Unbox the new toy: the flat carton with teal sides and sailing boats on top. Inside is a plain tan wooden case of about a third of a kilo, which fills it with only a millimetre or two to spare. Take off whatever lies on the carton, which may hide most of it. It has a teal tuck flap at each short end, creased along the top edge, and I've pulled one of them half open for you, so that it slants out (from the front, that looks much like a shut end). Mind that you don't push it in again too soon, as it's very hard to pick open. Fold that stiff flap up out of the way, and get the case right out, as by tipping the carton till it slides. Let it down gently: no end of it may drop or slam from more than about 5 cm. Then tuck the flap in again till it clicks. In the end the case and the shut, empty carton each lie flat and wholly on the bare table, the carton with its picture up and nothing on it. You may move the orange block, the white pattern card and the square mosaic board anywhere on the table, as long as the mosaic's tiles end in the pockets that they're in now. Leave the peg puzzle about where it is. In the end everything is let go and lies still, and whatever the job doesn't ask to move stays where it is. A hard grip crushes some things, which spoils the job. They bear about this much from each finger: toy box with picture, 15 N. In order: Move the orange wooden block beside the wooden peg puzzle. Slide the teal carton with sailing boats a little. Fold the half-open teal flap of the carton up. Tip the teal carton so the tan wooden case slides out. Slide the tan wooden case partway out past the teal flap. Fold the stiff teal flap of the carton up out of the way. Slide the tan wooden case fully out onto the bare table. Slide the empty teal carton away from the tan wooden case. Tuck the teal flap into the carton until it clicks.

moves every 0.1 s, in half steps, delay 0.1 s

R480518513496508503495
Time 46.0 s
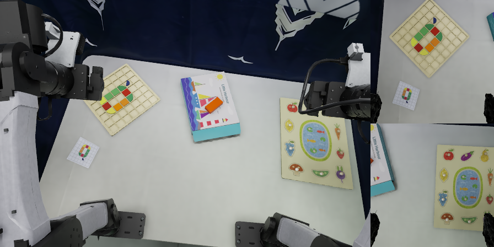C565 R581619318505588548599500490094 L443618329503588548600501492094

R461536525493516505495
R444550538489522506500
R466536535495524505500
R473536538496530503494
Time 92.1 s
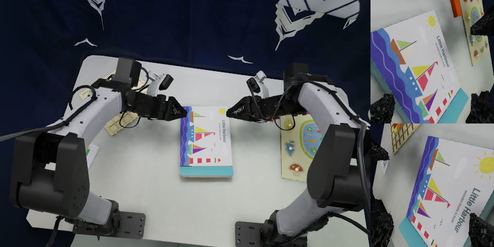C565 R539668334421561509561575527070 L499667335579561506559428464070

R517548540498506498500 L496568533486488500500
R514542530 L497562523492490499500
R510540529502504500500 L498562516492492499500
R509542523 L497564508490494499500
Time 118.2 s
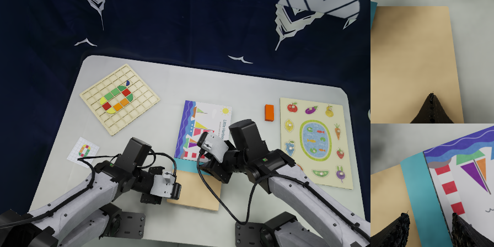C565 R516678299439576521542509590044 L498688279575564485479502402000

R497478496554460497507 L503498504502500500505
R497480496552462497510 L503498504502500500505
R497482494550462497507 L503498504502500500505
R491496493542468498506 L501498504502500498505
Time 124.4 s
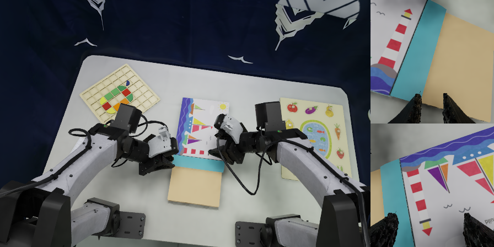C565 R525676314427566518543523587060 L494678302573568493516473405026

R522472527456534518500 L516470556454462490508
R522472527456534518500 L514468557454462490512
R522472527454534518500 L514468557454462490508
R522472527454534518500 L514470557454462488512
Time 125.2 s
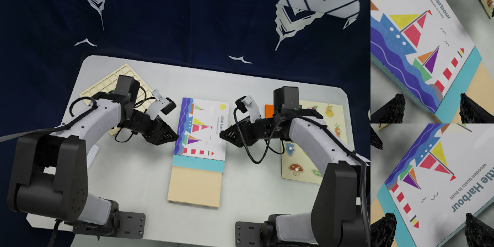C565 R535673323427566519565557550063 L495674324575566497549443434055

R524472527454536518505 L512474559452460490509
R520488526458534518500 L513488553456464490510
R517502524462530517500 L514502549460468489506
R509524521472520514500 L516524532468478490500
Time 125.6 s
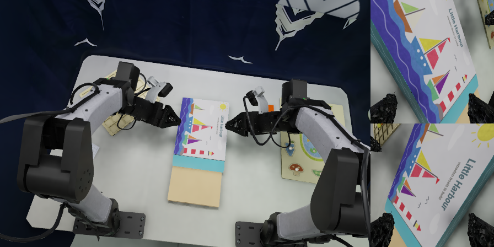C565 R540674327427566520569568527068 L495675333575566499560432457068

R503530522481514511500 L518532526480486488500
R497528525493508509500 L519530524492492489500
R497520527501506508500 L519522522498496488500
R493518523503502506500 L520518514500498488500
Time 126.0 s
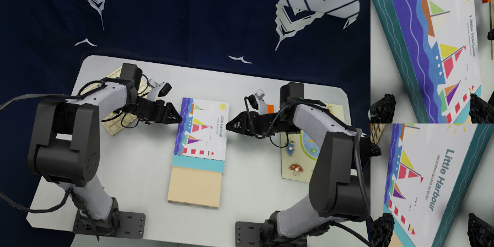C565 R540680328427566517568571516068 L495681336575566498562429467068

R490518517503502506500 L521516505499500490500
R488516514503500506500 L522514499499502490500
R487514512503500506500 L524516495499502490500
R487512512503500506500 L521518491497502490500
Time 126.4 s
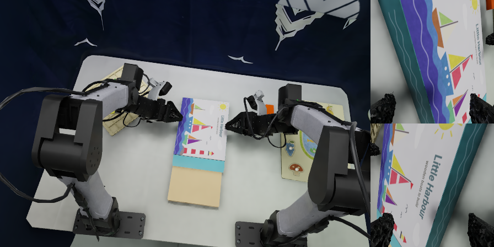C565 R541683329427566518569571515068 L496684338575566501562429467068

R485512512503500506500 L523520489497502490500
R483514512503500506500 L525518489497504490500
R485508510503498506500 L525512489497504490500
R487502510503498506500 L521506489497504490500
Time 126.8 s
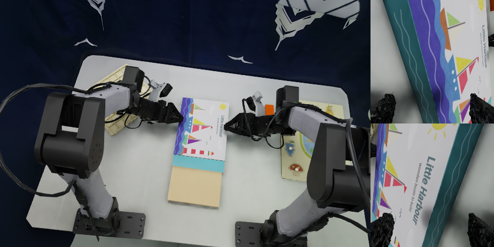C565 R540686330427566519569571514068 L496687339575566501562429467068

R489498510503498506500 L519502487497504490500
R489496508501498506500 L518502485495504491500
R489496508501498506500 L518502483495504491500
R489496506501498506500 L518502483495504491500
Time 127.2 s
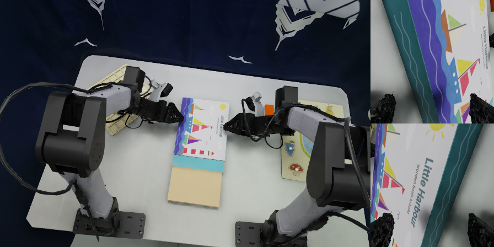C565 R540686330427566519568572515068 L497687339576565501562429467068

R491494507 L516500486495504493500
R495492509 L511498492497502494500
R497494508 L506496497
R499494508
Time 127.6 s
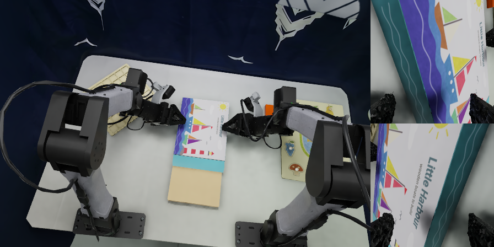C565 R538686330425564518567573515068 L499687337578563499559426467068

R501494508
R501496506
R501498504
hold
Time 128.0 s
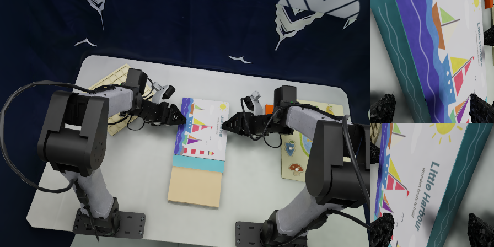C565 R538686331425564519566573515068 L499687337578563499559426468068

hold
R492500501 L508500499
R484500502 L516500498
R478500503 L522498497
R478500503 L524496499502500500500
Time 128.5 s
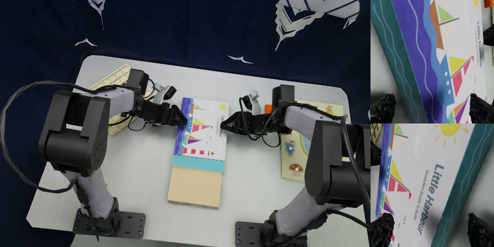C565 R536685331425564518566573516068 L501687336578562497558425468068

R476492499501500506500 L526488497501502494500
R473486495501498510500 L528480496503504490500
R473478495504496516500 L530468496504508485500
R469468498507492519500 L536458495505512479500
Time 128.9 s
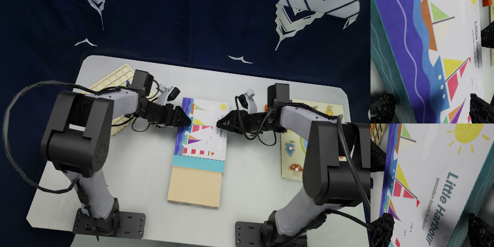C565 R534685332424563518565574515068 L503687335578562497558425469069

R469464508511490519500 L539452507507512479500
R470460518511490519500 L541448517509512479500
R471458522513490519500 L541446521509512479500
R471460524511490519500 L541448523509512479500
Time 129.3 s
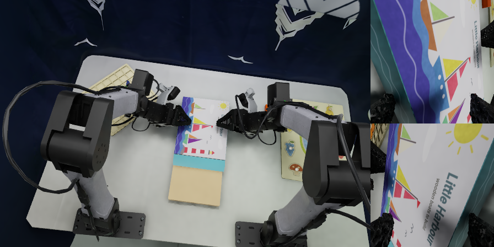C565 R534684334425563520566574517069 L503686337579562498558425468069

R470464514509488519500 L541454519505512479500
R469468512507488519500 L541456517505512479500
R469468508505488520500 L541456517503514479500
R467468506505488520500 L541454517505514479500
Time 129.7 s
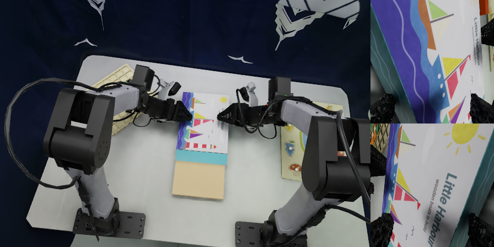C565 R535683339425562521566573518069 L504686340579562499558425467069

R466468504505488520500 L540456515505514479500
R465470497503488520500 L540456509505514479500
R464470491503486520500 L539456503505514479500
R464470487503486520500 L536456501505514479500
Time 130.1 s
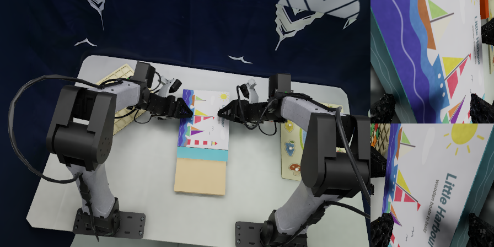C565 R535683341425562522566573518069 L504686342579562498558425468069

R464470487503486520500 L536456499505514479500
R464470487503488520500 L536456499505514479500
R464470487503488520500 L536456499507514479500
R464470487503488520500 L536456499507514479500
R464470485503486520500 L538456499507514479500
R464476470498488518500 L532464486503512479500
R464482456496488519500 L529470472502512482500
R462484442496488519500 L524472456500512482500
R458486427494488519500 L521472445500512482500
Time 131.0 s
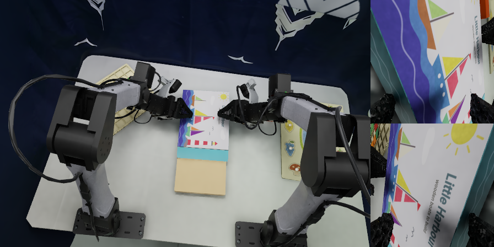C565 R535685339425563520566574516069 L504687340579562497558425469069

R458476427498490518500 L519464443502510482500
R455474421498490518500 L516462437502510484500
R459476433498490516500 L515464448502510486500
R462480444498490514500 L515468462504508487500
